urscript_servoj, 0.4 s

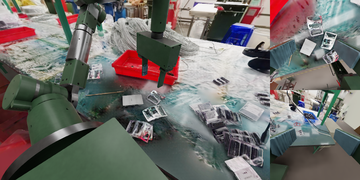R joints 134 23 -39 -124 121 99 33, 263 -473 322, 93 -2 -37, 10 -95 29, 86. L joints -41 54 -1 -114 -131 98 -75, 411 282 134, 0 0 -100, -11 -99 0, 86. Torso joints 471. Base. Head 49 41. Camera 118 43 399, 49 57 -66, 76 -65 0
servoj([2.3427, 0.4002, -0.6771, -2.1667, 2.1124, 1.7202, 0.5760]) # right
rq_move(1) # right
servoj([-0.7198, 0.9496, -0.0103, -1.9842, -2.2829, 1.7142, -1.3133]) # left
rq_move(1) # left
set_torso([0.471])
set_base([0.000, 0.000, 0.0000])
set_head([0.8532, 0.7219])

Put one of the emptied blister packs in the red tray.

servoj([-0.5506, 1.1070, -0.0738, -2.1562, -2.1634, 1.5593, -1.3751]) # left
rq_move(0) # left
set_base([0.000, 0.000, -0.0043])
